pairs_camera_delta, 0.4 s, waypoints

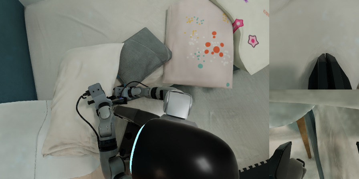R -123 40 791, -88 17 44, -6 -97 24, 78. L -168 -1 633, -34 -67 66, 93 -36 11, 0. Camera 1261, 0 -30 -95

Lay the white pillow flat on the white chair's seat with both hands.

R: position x=-4 y=-9 z=-1 rotation rx=+0.2 ry=-0.3 rz=+1.0 grip=-1 | L: position x=-1 y=+0 z=+0 rotation rx=+0.0 ry=+0.1 rz=+0.2
